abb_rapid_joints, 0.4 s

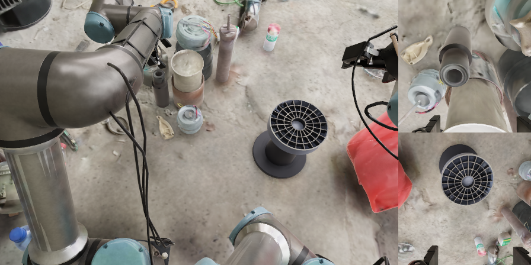R joints 50 -119 109 -99 -69 -24, 421 -261 538, 47 7 -88, 16 97 16, 88. L joints 91 -57 85 -115 -121 96, 664 220 239, -2 -52 -85, 100 -6 1, 88. Camera -12 57 1034, 45 3 -89, 10 -100 2
T_ROB_R: MoveAbsJ [50.3,-118.9,108.6,-99.3,-69.3,-24.4], vmax, fine, tool0;
T_ROB_R: g_MoveTo 87.6;
T_ROB_L: MoveAbsJ [91.3,-57.5,85.4,-115.5,-121.4,96.1], vmax, fine, tool0;
T_ROB_L: g_MoveTo 87.6;

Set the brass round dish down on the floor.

T_ROB_R: MoveAbsJ [60.0,-104.6,104.5,-105.5,-66.4,4.3], vmax, fine, tool0;
T_ROB_L: g_MoveTo 87.2;
